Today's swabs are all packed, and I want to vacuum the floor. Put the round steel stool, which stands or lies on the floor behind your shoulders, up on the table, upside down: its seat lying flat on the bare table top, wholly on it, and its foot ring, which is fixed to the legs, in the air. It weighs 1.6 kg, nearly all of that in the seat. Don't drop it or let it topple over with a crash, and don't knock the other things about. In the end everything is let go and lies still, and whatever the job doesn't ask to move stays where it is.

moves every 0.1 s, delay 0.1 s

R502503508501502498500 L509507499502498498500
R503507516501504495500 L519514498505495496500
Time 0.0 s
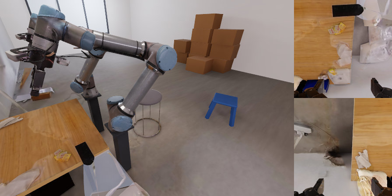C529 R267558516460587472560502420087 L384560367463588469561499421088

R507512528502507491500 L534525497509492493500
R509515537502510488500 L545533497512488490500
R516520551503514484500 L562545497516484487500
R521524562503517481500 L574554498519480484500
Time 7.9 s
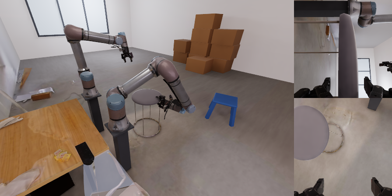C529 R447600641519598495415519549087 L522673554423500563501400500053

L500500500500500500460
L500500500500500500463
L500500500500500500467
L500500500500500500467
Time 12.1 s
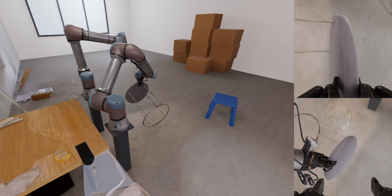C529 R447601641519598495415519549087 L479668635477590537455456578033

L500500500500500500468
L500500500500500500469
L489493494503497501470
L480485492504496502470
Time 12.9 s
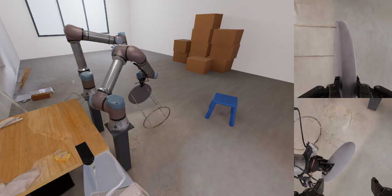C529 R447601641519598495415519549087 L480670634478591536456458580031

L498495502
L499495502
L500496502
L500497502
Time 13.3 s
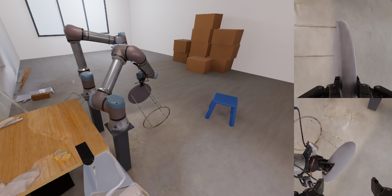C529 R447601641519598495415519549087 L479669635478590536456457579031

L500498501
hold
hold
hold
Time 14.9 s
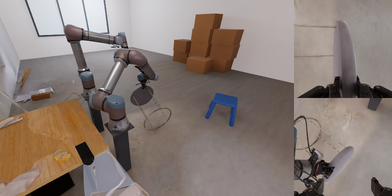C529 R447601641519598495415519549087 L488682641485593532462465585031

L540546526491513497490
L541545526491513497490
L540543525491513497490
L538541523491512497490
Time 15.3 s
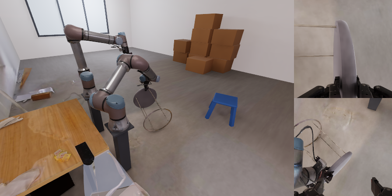C529 R447601641519598495415519549087 L497692648490596527470471591031

L533539520491511498490
L528537516491509498490
L521535511491507498490
L516533507492505498490
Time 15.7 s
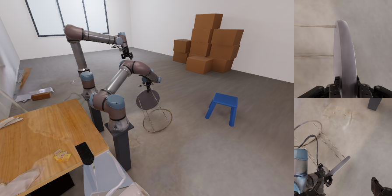C529 R447601641519598495415519549087 L504700653494598521478478595031

L510530503492503498490
L505526501493502499490
L502520500495501499490
L501514499497501500490
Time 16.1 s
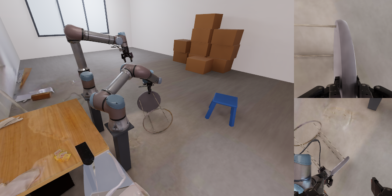C529 R447600641519598495415519549087 L507706654496599515480484597031

L501509498
L500506498
L500505498
L500504498
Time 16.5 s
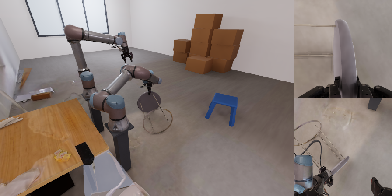C529 R447600641519598495415519549087 L507708654496599514481485597031

L500504498
L500503499
L500503499
L500502499
L500502499
L500502498
L500502498
L500502498
L500502498
L500502498
L500502498
L500499501500500500525
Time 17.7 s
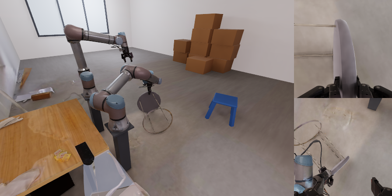C529 R447600641519598495415519549087 L507708654496599514481485597031

L500496503501500499525
L500496503501500500532
L500496503501500500532
L500496503501500500528
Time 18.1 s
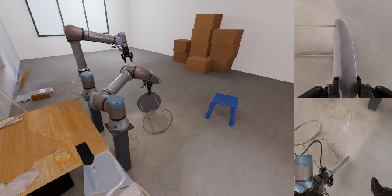C529 R447600641519598495415519549087 L507708654496599514481485597051

L500496502500500500511
L500497502
L500497501
hold
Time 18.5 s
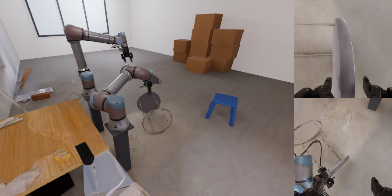C529 R447600641519598495415519549087 L507707655496599515481485597062

hold
hold
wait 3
L500491500500500500505
L500481499500500500505
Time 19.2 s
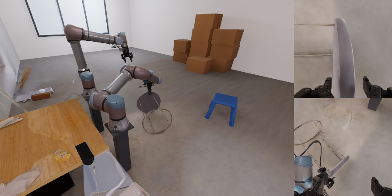C529 R447600641519598495415519549087 L507707655496599514481485597062

L502464491499501501510
L503449483498502502510
L509438463497504504511
L515431445495507506510
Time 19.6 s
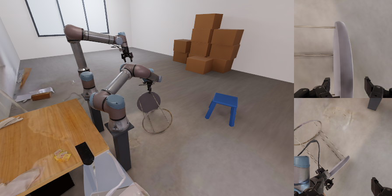C529 R447600641519598495415519549087 L507698652495599513482486597071

L520431426494509508511
L525434413493510509510
L528440402492512509511
L530445396492512509510
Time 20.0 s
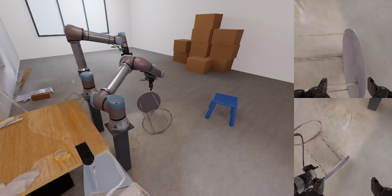C529 R447600641519598495415519549087 L512682635490599509490490599081

L531451392492513508506
L531456389492513508505
L531460387493514507500
L530463385493514507500
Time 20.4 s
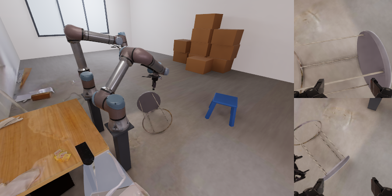C529 R447600641519598495415519549087 L520670609484599503501497600087

L529466384493515507500
L528468383494515507500
R504504495501500500500 L526471383494516507500
R507507490502501500500 L525473382494516507500
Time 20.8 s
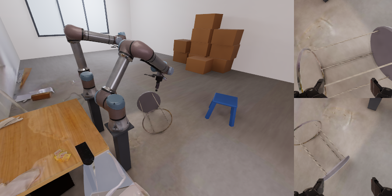C529 R448600641519598495415519549087 L527662581479598500513503599087

R513515480503503500500 L522475381495517507500
R518521471504504501500 L521476381495517507500
R525530460505506501500 L519477380496518506500
R530538451506507502500 L517478380496519506500
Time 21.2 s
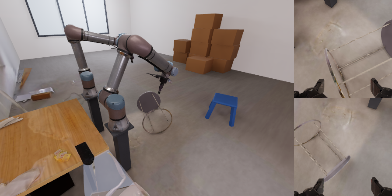C529 R451604636519598497416518551087 L533656553473596499527508596087

R535544443507508502500 L515480379496520506500
R538549437508509502500 L513481379497520506500
R539553433508510502500 L512482379497521505500
R540555431509511502500 L510482379498522505500
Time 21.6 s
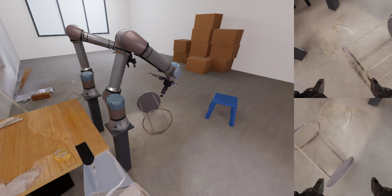C529 R460615623517599501420513558087 L537651524468595501541513590087

R540556430509511502500 L510482379498524504500
R539556429510511503500 L509483379499525504500
R539556428510511503500 L508483379499526503500
R538556428510512502500 L508483379499527502500
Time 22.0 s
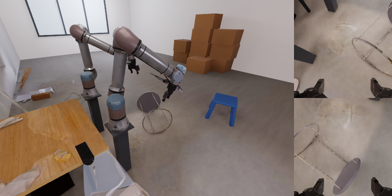C529 R469628606516598508425507566087 L539646495466594506558515580087

R538556427511512502500 L507482380500528501500
R537556427511513501500 L507482380500528500500
R537555427512513501500 L507481380500529499500
R536555426513513501500 L506481380500529498500
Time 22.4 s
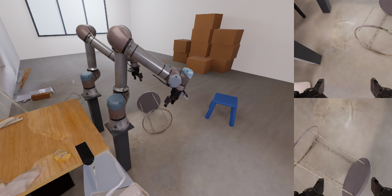C529 R479641589516598515432500573087 L542642466468594514575516565087

R536555426513514500500 L504480379500529497500
R536555426514514500500 L503479379499529497500
R536555426514515499500 L500478379499528496500
R536554425514515499500 L498477379498528495500
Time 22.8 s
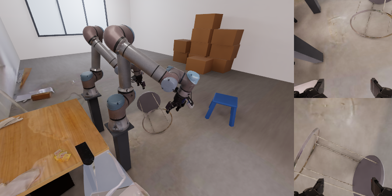C529 R487655571517596524441491580087 L543637437474594521588514545087

R536555425515515498500 L495475379497528494500
R535555425515516498500 L491475379497527494500
R534555427515516497500 L486474381496526494500
R533554429515516497500 L483474383496526494500
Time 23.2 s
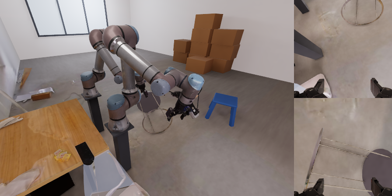C529 R496668554522592533451481585087 L542631408484596523597511523087

R529549436514515497500 L481476396496523494500
R526544443513514497500 L480478407496520495500
R521536454510511497500 L481482422496517496500
R517529463508509498500 L483484434496514496500
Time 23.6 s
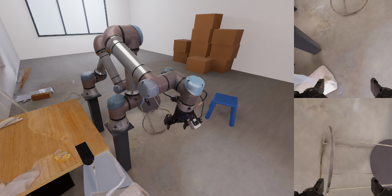C529 R503679539529587540461473588087 L537625384492597522600507505087

R511520475505506498500 L487489453498510497500
R507513484504504499500 L492493469498506498500
R504507491502502499500 L495496483499504499500
R502504495 L498499491
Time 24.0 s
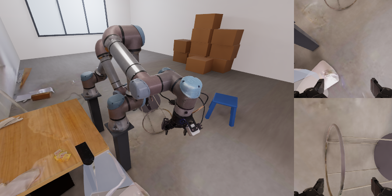C529 R505684533532585542465469589087 L534623373496598521600505497087

R501502497 L499500495
R501501498 L500500497
hold
hold
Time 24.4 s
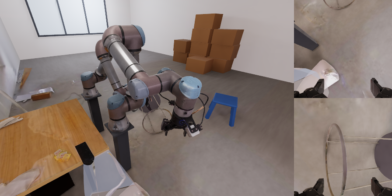C529 R505684532533584542466469589087 L534623372496598520600505495087

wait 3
R501506504
R502512506
R505524512499500500487
R508534517499500500487
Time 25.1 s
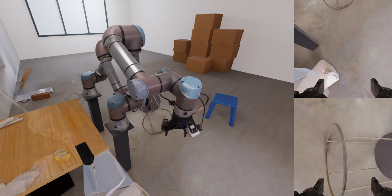C529 R506686533533584542465469589087 L534623372496598520600505495087

R512544522499500500478
R515550525499500500478
R517552526499500500477
R518552526499500500484
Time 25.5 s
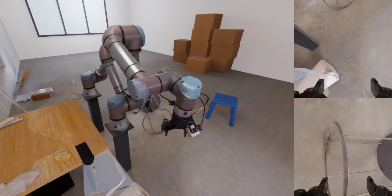C529 R509696538533585542465470589070 L534623372496598520600505495087

R516545523499500500484
R514539520500500500489
R509527514500500500492
R506517509
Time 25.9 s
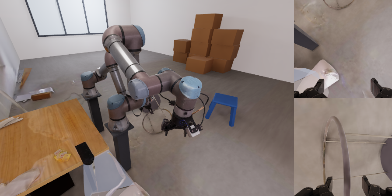C529 R513707543533585541465470589056 L534623372496598520600505495087

R503509505
R501504503
R501502502
hold
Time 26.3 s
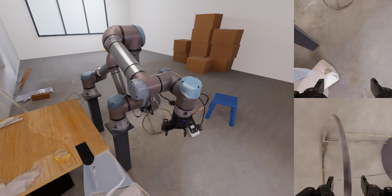C529 R513709544533585541465470589054 L534623372496598520600505495087

hold
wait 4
R499500500500500500460
R499500500500500500460
R499500500500500500460
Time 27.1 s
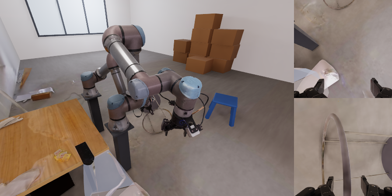C529 R514709544533585541465470589054 L534623372496598520600505495087

hold
R499500500500500500460
R500500500500500500469
R500500500500500500484
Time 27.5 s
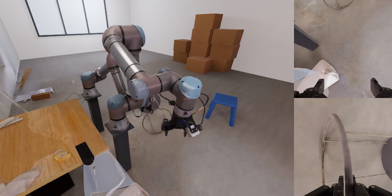C529 R514709544533585541465470589015 L534623372496598520600505495087

R500500499500500500485
R500500499500500500485
R500500499500500500485
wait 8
R500489508497500500490
R499480515494500499490
R498467525491499498490
R498457532488499497490
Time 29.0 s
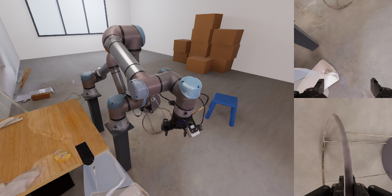C529 R513707546533586539465473590015 L534623372496598520600505495087

R499445543485497496490
R501436551482496495490
R503431559480494494490
R503429564479493493490
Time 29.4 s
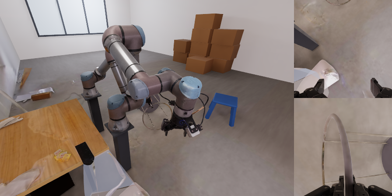C529 R514694556535589528462486591015 L534623372496598520600505495087

R499433565479491491490
R494437564480491490490
R487445560482490489490
R482451556484490488490
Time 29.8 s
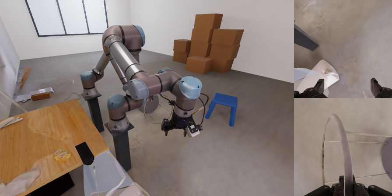C529 R513678572539591516455504589015 L534623372496598520600505495087

R477458552485490487490
R474463549487490487490
R470468547487490486490
R467471546488489486490
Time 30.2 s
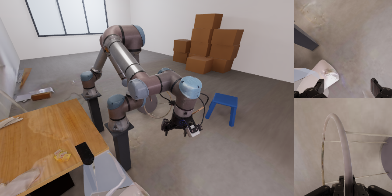C529 R508668584548588508449520584015 L534623372496598520600505495087

R464474547488489486490
R462476548488488486490
R460479549488488486490
R458480550488488486490
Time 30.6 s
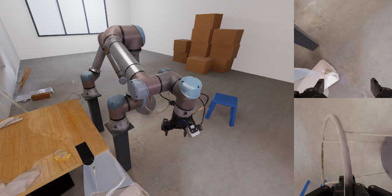C529 R500663596557582505445534576015 L534623372496598520600505495087

R456482552488487486490
R455484554488487486490
R456486556487487486490
R456488557486487486490
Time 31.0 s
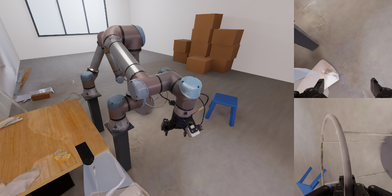C529 R490658608566575503442548566015 L534623372496598520600505495087

R457491558486487487490
R457493560485487488490
R458494560485488489490
R459495561485489489490
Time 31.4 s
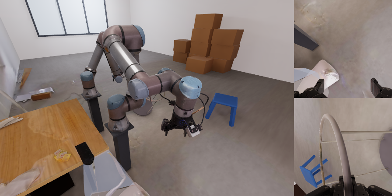C529 R480656622573569502441561553015 L534623372496598520600505495087

R460496562485490490490
R462496563485491490490
R465497565485491491490
R468498566484491492490
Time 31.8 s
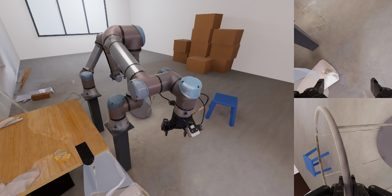C529 R471656637578563500442571539015 L534623372496598520600505495087

R477497568484491494490
R486496570483490496490
R504493569483490500490
R519491568483490504490
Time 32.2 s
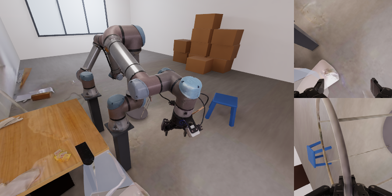C529 R466656653580560497442578524015 L534623372496598520600505495087

R533485561485492507490
R542481555486493509490
R542468545490495509490
R540454537492496507490
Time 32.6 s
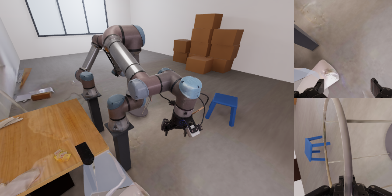C529 R474653668576564495436576510015 L534623372496598520600505495087

R531434526495498505490
R524416517497499503490
R514401506
R506391496500499500490
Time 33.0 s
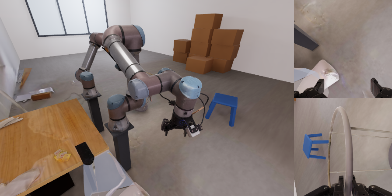C529 R481638674573568493432573506016 L534623372496598520600505495087

R500395486
R496402478
R494419477
R493434477
